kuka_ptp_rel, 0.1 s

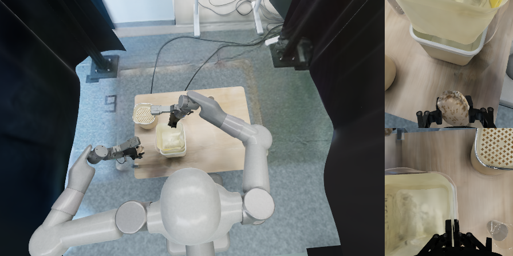R joints 75 14 -74 -75 21 55 65, 439 108 261, -5 45 -89, 100 2 -5, 2. L joints -90 95 110 -114 -41 18 -51, 311 283 210, 20 -55 -81, -93 -36 1, 32. Camera 79 -2 1292, 30 -1 -95, -7 -100 -1

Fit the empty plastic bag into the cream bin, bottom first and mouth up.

R: PTP_REL {A1 -0.87, A2 -0.05, A3 -0.45, A4 0.32, A5 0.27, A6 -0.95, A7 -1.28}
R: GRIP(0.0)
L: GRIP(0.0)
